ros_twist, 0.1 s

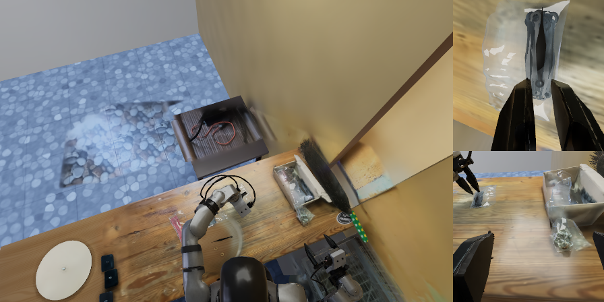R 169 -282 128, 89 38 -25, 38 -92 -5, 80. L 363 -4 28, 15 -25 -96, -51 81 -29, 16. Camera 56 47 1041, 48 0 -88, -1 -100 0

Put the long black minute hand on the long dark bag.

right_twist: {linear: {x: 0.000, y: 0.000, z: 0.000}, angular: {x: 0.00, y: 0.00, z: 0.00}}
right_gripper: {position: 0.080}
left_twist: {linear: {x: -0.108, y: 0.046, z: 0.052}, angular: {x: 0.11, y: 0.05, z: -0.79}}
left_gripper: {position: 0.016}
